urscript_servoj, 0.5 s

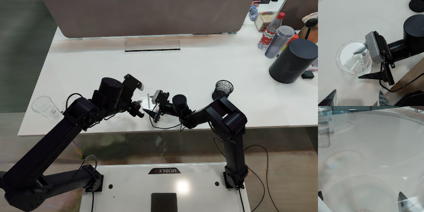R joints 36 119 50 56 -28 -7, 361 64 73, 41 89 -20, 91 -42 -1, 75. L joints -39 67 74 -49 -3 5, 268 98 271, 59 -43 -68, -64 -76 -8, 44. Camera -101 2 866, 49 1 -87, -2 -100 -2
servoj([0.6215, 2.0710, 0.8753, 0.9754, -0.4955, -0.1218]) # right
rq_move(37) # right
servoj([-0.6858, 1.1769, 1.2997, -0.8557, -0.0505, 0.0789]) # left
rq_move(128) # left

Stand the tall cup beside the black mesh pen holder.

servoj([0.6248, 1.9761, 0.8919, 0.8588, -0.5019, -0.1205]) # right
rq_move(104) # right
servoj([-0.6908, 1.1733, 1.3056, -0.8889, -0.0632, 0.0665]) # left
rq_move(127) # left
